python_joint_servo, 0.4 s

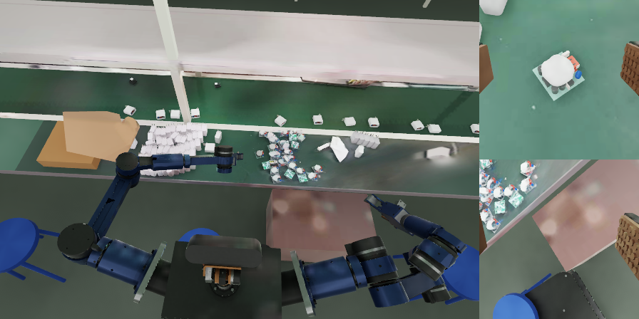R joints 98 -50 -153 -60 -145 -88, 237 -502 374, 56 1 -83, -52 -78 -36, 75. L joints 0 85 -63 132 -65 91, 604 46 89, 70 -1 -71, -1 -100 0, 74. Camera -125 -29 1229, 52 2 -85, 7 -100 2
right.servo_j([1.710, -0.880, -2.663, -1.039, -2.534, -1.527])
right.gripper.move(0.075)
left.servo_j([0.005, 1.486, -1.096, 2.296, -1.136, 1.596])
left.gripper.move(0.074)

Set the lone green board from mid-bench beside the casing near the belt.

left.servo_j([0.105, 1.391, -1.142, 2.370, -0.921, 1.745])
left.gripper.move(0.058)
